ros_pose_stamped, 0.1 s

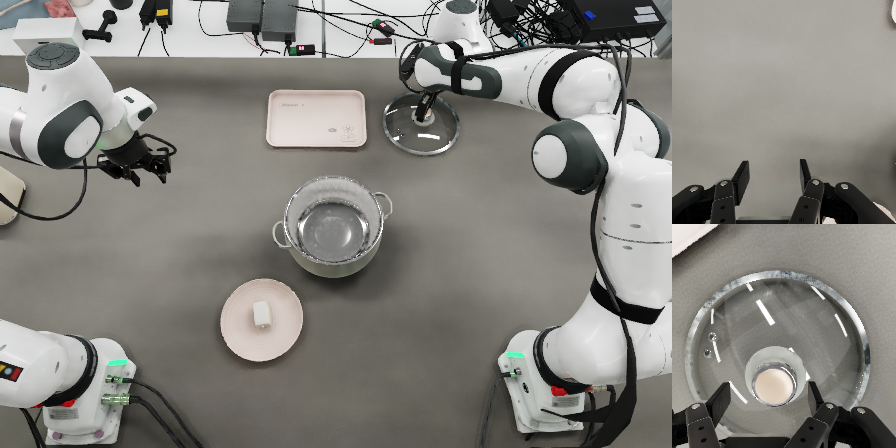R 716 -323 67, -2 0 -100, 85 -53 -2, 78. L 381 374 244, -1 0 -100, 12 -99 0, 54. Camera -77 -10 1032, 40 -3 -92, -2 -100 3
right_pose: {position: {x: 0.7164, y: -0.3231, z: 0.0668}, orientation: {x: -0.875, y: -0.485, z: 0.008, w: 0.005}}
right_gripper: {position: 0.0783}
left_pose: {position: {x: 0.3811, y: 0.3743, z: 0.2435}, orientation: {x: -0.998, y: -0.063, z: 0.003, w: 0.001}}
left_gripper: {position: 0.0541}

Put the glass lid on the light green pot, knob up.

right_pose: {position: {x: 0.7183, y: -0.3202, z: 0.0532}, orientation: {x: -0.875, y: -0.484, z: 0.003, w: 0.001}}
right_gripper: {position: 0.0777}
left_pose: {position: {x: 0.3810, y: 0.3742, z: 0.2438}, orientation: {x: -0.998, y: -0.063, z: 0.003, w: 0.000}}
left_gripper: {position: 0.0539}
